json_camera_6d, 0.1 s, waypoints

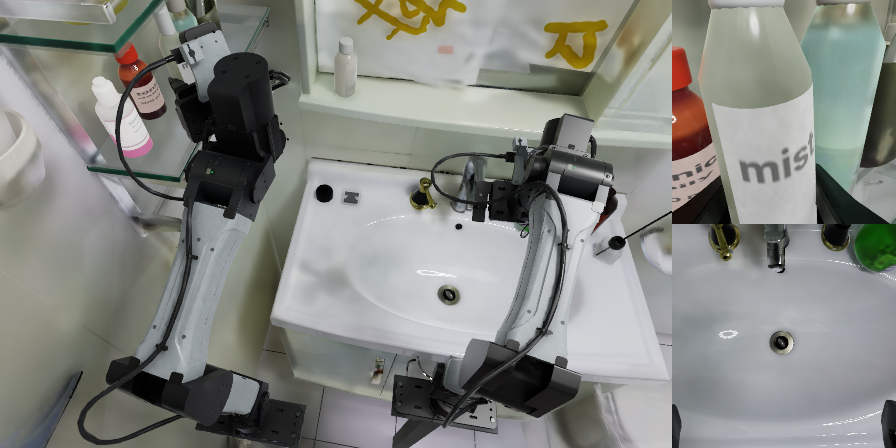R 307 -22 706, 9 12 99, 99 12 -10, 98. L -213 -206 560, -68 -59 43, 73 -55 40, 36. Camera 881, -1 -57 -82
{"right": {"position": [0.307, -0.022, 0.706], "rotation": [0.128, -0.985, 0.113, 0.988, 0.117, -0.100], "gripper": 0.098}, "left": {"position": [-0.213, -0.206, 0.560], "rotation": [0.000, -0.586, -0.810, 0.733, -0.551, 0.398], "gripper": 0.036}}

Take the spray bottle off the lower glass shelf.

{"right": {"position": [0.307, -0.022, 0.705], "rotation": [0.128, -0.985, 0.112, 0.988, 0.117, -0.100], "gripper": 0.098}, "left": {"position": [-0.211, -0.206, 0.556], "rotation": [0.001, -0.589, -0.808, 0.741, -0.543, 0.396], "gripper": 0.024}}
